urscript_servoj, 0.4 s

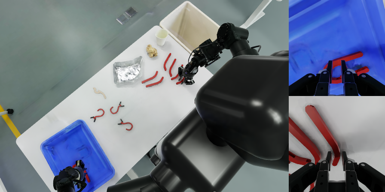R joints 62 -32 -43 75 -126 3 9, 246 -280 21, 4 20 -98, -99 14 -1, 25. L joints -56 56 28 -66 7 -22 19, 227 497 82, 0 -1 -100, -84 55 -1, 19. Camera 112 169 1121, 19 -18 -96, -67 -74 0
servoj([1.0825, -0.5611, -0.7544, 1.3039, -2.1912, 0.0539, 0.1512]) # right
rq_move(181) # right
servoj([-0.9688, 0.9721, 0.4951, -1.1503, 0.1207, -0.3815, 0.3389]) # left
rq_move(201) # left

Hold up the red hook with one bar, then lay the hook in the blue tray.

servoj([1.0654, -0.5485, -0.7486, 1.2761, -2.1821, 0.0429, 0.1584]) # right
rq_move(255) # right
servoj([-1.0791, 1.0146, 0.5276, -1.3835, 0.3667, -0.3313, 0.3465]) # left
rq_move(199) # left
